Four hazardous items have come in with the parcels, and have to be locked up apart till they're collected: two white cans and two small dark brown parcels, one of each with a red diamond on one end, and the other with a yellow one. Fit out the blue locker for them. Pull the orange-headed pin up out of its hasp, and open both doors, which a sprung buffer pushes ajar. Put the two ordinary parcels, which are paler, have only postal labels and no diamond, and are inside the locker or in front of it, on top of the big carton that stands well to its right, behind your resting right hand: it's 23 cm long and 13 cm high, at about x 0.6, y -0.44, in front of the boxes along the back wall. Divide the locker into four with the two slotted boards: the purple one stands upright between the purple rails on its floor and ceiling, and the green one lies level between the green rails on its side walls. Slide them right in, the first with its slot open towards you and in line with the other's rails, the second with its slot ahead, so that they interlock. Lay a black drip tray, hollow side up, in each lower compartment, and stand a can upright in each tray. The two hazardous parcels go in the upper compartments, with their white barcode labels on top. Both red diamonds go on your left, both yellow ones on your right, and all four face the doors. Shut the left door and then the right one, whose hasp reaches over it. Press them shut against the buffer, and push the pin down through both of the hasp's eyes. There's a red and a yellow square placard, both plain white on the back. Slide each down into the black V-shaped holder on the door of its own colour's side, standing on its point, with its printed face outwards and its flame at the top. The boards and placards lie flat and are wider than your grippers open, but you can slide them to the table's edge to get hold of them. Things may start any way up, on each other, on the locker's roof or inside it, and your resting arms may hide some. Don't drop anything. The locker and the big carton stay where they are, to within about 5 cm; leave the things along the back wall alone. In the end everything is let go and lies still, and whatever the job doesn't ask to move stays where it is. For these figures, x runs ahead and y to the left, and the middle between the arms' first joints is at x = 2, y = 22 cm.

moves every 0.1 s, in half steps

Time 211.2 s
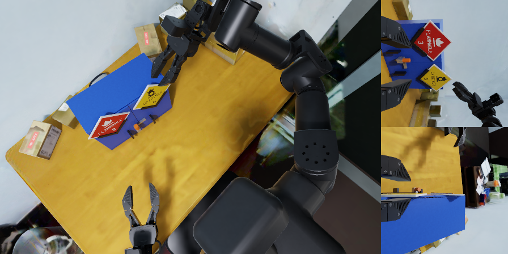C573 R477673343444570455438500578037e588655341 L462699264485500599599500515060e485683119

R547488477500500500523
R545488478500500500529
R543490482500500500520
R527494490500500500512
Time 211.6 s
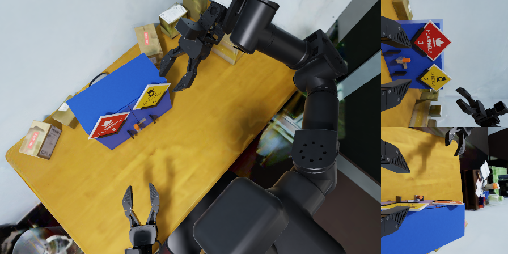C573 R485670339444570455438500578067e596653340 L462699264485500599599500515060e485683119

R510500496502500499505
hold
hold
hold
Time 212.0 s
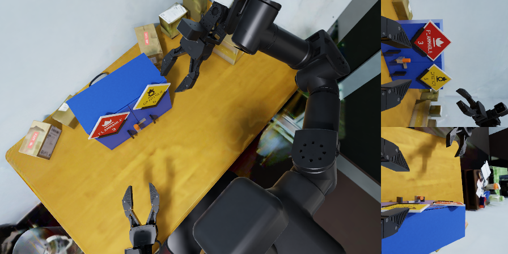C573 R486670339444570456438500578069e597653339 L462699264485500599599500515060e485683119

hold
hold
hold
hold
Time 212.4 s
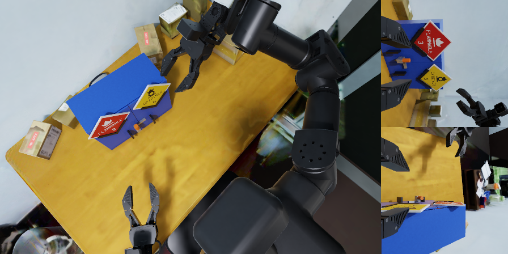C573 R486670339444570456438500578069e597653339 L462699264485500599599500515060e485683119

hold
hold
hold
hold
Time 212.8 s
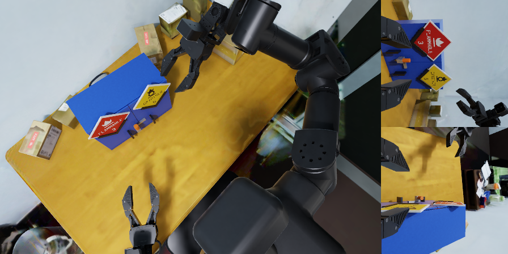C573 R486670339444570456438500578069e597653339 L462699264485500599599500515060e485683119

hold
hold
hold
hold
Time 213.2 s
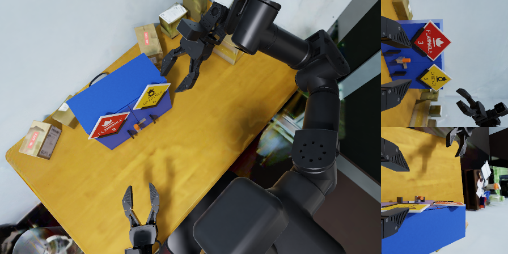C573 R486670339444570456438500578069e597653339 L462699264485500599599500515060e485683119

done
